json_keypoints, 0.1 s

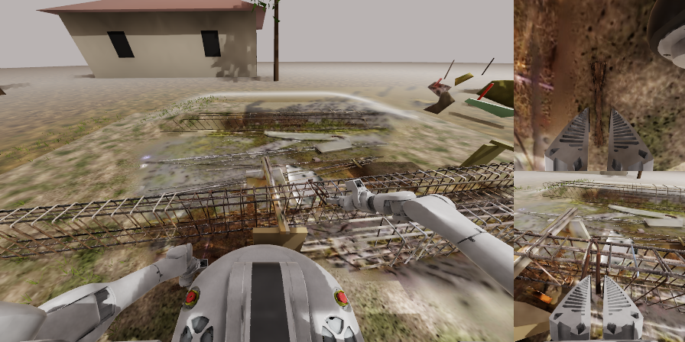R 562 -371 372, 67 21 -71, 29 -96 0, 29. L 275 387 27, -4 14 -99, -96 -27 0, 46. Base. Camera 41 25 985, 78 1 -62, 0 -100 -1
{"right": {"points": [481.0, -396.1, 456.9, 554.7, -347.9, 371.8, 569.0, -394.7, 371.8]}, "left": {"points": [279.6, 369.6, 145.5, 243.0, 378.0, 26.7, 307.1, 395.7, 26.9]}, "base": [0.0, 0.0, 0.000]}

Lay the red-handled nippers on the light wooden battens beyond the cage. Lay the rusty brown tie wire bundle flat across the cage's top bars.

{"right": {"points": [483.6, -395.8, 452.8, 557.6, -347.8, 367.9, 571.8, -394.2, 367.9]}, "left": {"points": [280.1, 369.6, 139.8, 243.3, 377.8, 21.1, 307.5, 395.8, 21.2]}, "base": [-0.2, 0.0, 0.000]}
